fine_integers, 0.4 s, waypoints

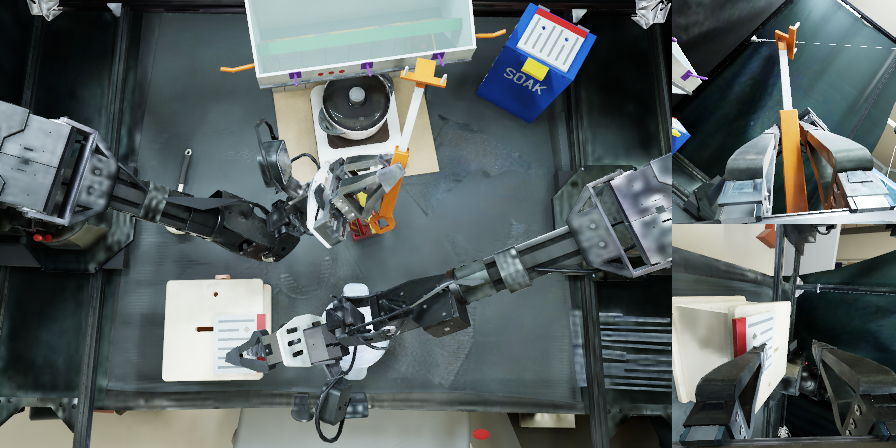R -224 143 157, -28 87 -39, -10 38 92, 44. L 8 -57 305, 37 -74 56, -75 12 65, 17. Camera -177 14 870, 20 0 -98, 2 -100 0
-22381,14285,15732,3630,-24542,-16114,4370,843,-5671,30473,10214,-1048,10291,1743

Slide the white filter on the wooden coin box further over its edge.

-22319,19007,16490,4719,-25686,-13208,2137,842,-5672,30451,10222,-1043,10295,0
